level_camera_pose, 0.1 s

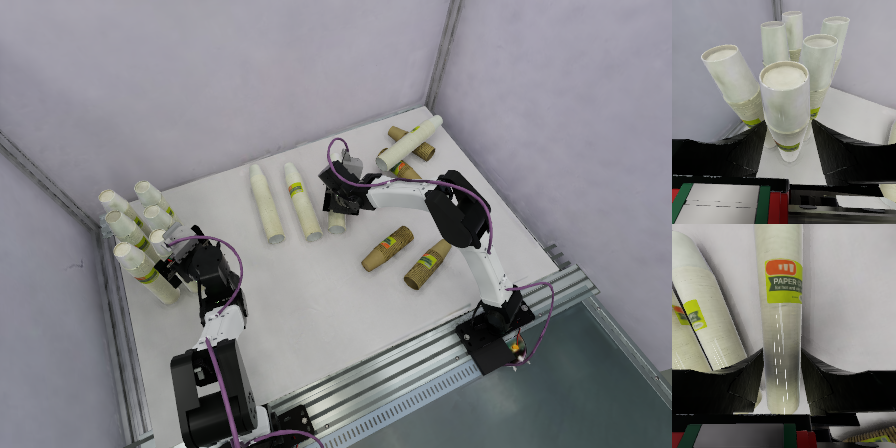R -3 976 646, -20 77 60, 97 25 0, 51. L -381 812 411, -84 7 55, 55 0 84, 70. Camera 1002, 0 86 51, 100 0 0
R499744412480577560597525500051 L405703353416507555555500584070

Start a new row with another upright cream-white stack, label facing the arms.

R500747412481577561597524499032 L407702352417506555555499583070
